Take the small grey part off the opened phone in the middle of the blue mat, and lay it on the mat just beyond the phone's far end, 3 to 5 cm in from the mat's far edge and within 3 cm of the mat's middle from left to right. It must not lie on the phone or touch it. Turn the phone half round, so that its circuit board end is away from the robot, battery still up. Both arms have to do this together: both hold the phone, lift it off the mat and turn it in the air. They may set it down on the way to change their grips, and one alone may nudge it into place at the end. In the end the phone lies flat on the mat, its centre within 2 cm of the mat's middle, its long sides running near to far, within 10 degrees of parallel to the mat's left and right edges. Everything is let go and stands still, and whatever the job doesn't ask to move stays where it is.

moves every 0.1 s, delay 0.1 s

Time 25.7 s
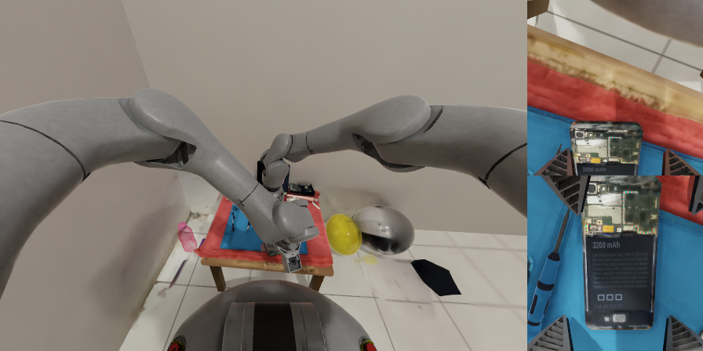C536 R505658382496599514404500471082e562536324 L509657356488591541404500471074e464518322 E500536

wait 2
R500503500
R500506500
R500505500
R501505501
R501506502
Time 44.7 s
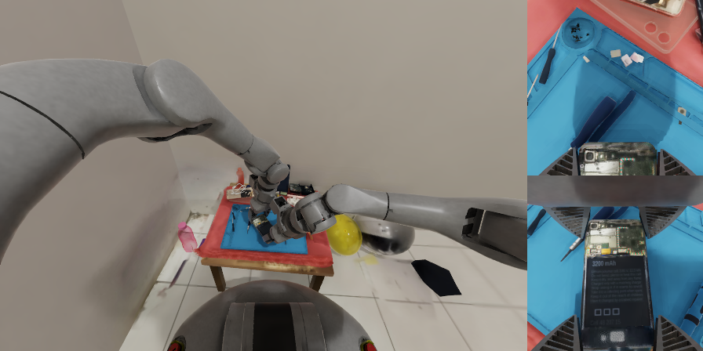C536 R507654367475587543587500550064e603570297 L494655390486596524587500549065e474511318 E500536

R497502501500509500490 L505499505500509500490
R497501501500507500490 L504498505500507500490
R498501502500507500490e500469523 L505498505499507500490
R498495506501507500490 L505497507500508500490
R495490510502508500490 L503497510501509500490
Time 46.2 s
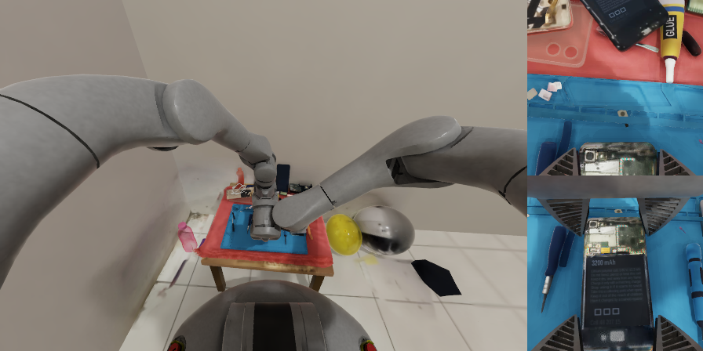C536 R501657371501587550600500499064e576544321 L502657398501596528600500498064e477517318 E500536

R499506502 L503506501
R499505500e489491504 L502505499
R500505500e487486505 L502505499
R500503502 L502504501
R499502502 L501503501
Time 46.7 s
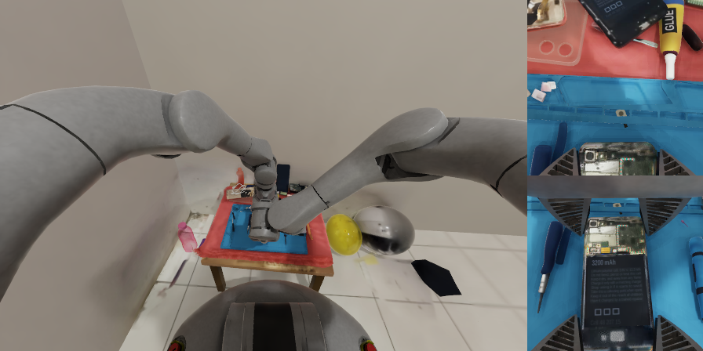C536 R501660371502587549600500497063e571540323 L502660398500596528600501497064e477521318 E500536

R499502501e489490503 L501503500
R499503501e487487503 L501503500
R499501502 L502501501
hold
L502500500
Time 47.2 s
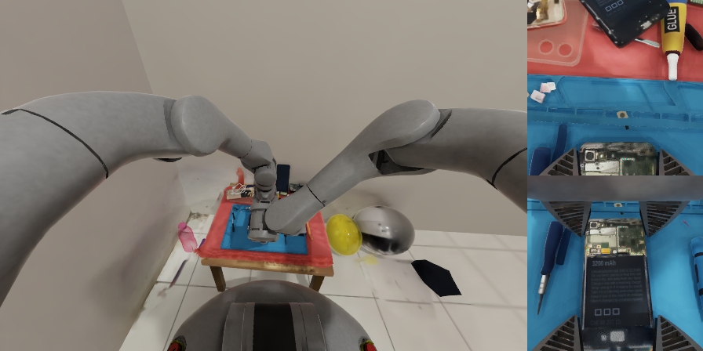C536 R501661372502587550600500497063e568537324 L502661399500596528600501497064e478522318 E500536

L502500499
L502500499
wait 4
R500501500500500500517 L501500500500501499516
R500501500500500500517 L501500499500501499516
R500501500500500500516 L501500499500500500516
L499498503500500500505
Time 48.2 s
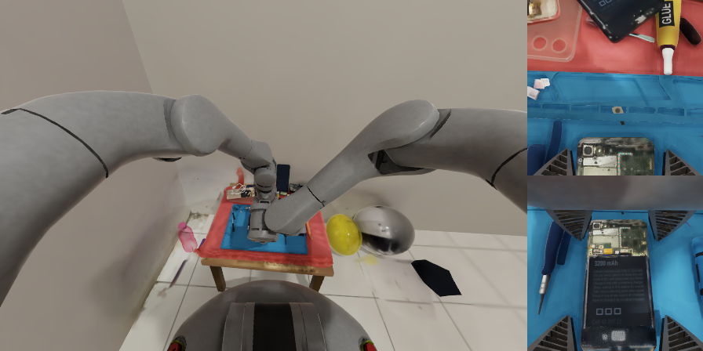C536 R500661372502587550600500497076e568537324 L502662397501596527600500495076e478522318 E500536

L499498504
hold
hold
R501496500 L498495500
R501492499 L499491500
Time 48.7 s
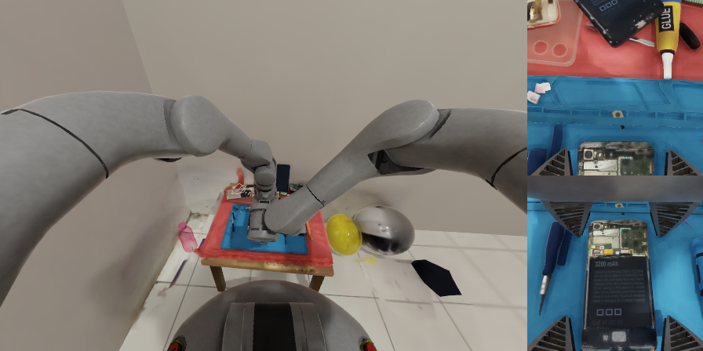C536 R500661372502587550600500497078e568536324 L502661398501596527600500495078e477521318 E500536

R501481498 L499479498
R502472496e502473502 L498471497500499500500
R502466491500496500500e507464502 L496461495501494500500
R501462487501491500500 L493456493502491500500e498454491
R503469482501491500500 L491459491502491501500e497456489
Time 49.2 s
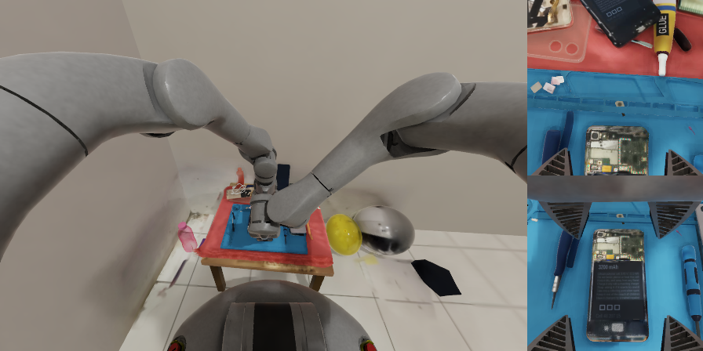C536 R501650368500587549600500500078e569527324 L502650394501597526600499499078e476510317 E500536

R502475481501492500500 L490464492502493501500
R501485488500495500500 L494478495501495500500
R501491495e498484499 L495487499501497500500
R501495497501498500500e495486499 L497492499
R500495496 L498493499501498500500
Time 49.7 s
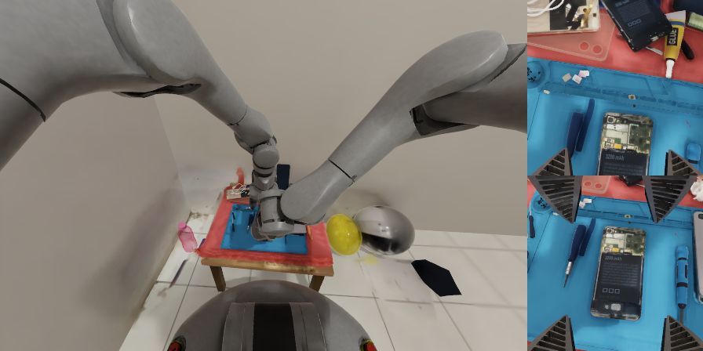C536 R502642361496587549600500509078e573517323 L499639390498596527600500508078e475497314 E500536

R500497497 L499495500
R500498499 L499497501
R501499500 L499497502
L499498502
L499498502
L499498501
L499498501
L499498502
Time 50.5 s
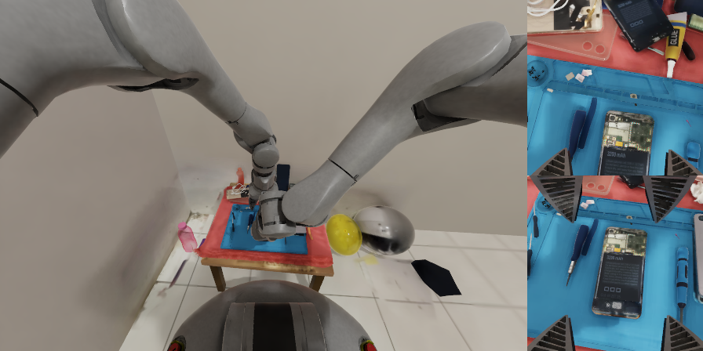C536 R501641360495587550600500510078e572515323 L499638389498596527600500509078e474495313 E500536

L500498502
L500498502
L500498502
L500498502
L500498502
L499498502
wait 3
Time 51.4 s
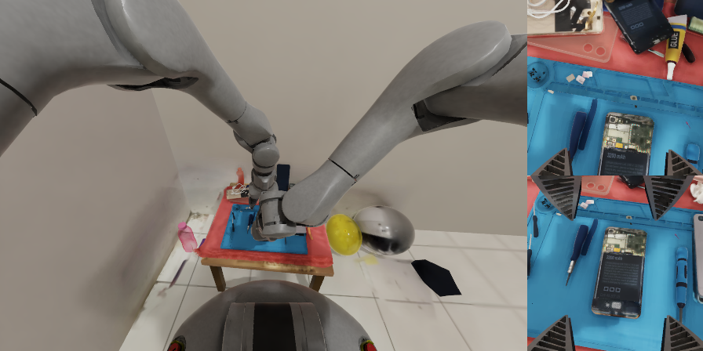C536 R502641360495587550600500510078e572515323 L499638390497596528600500509078e474495313 E500536

hold
hold
hold
hold
hold
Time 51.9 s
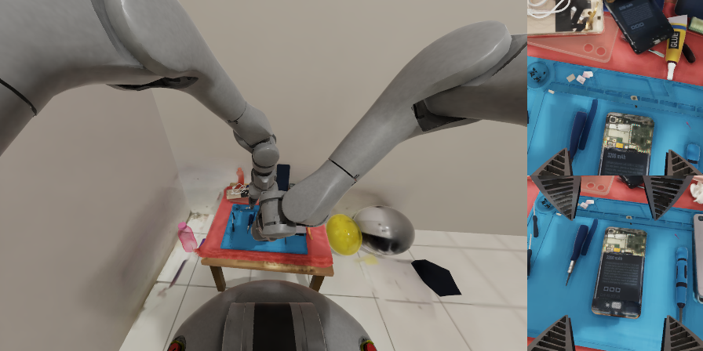C536 R502641360495587550600500510078e572515323 L498638390497596528600500509078e474495313 E500536

hold
hold
hold
hold
hold
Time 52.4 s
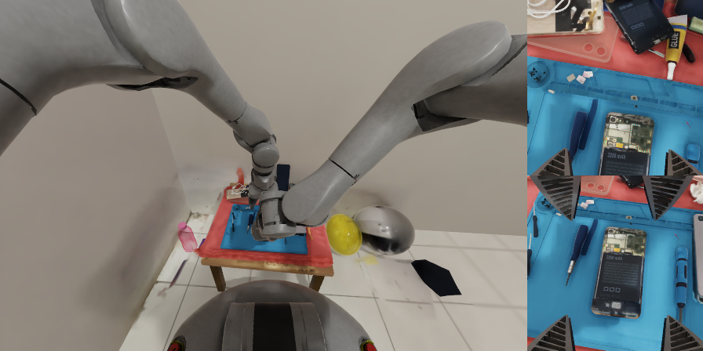C536 R502641360495587550600500510078e572515323 L498638390497596528600500509078e474495313 E500536

done
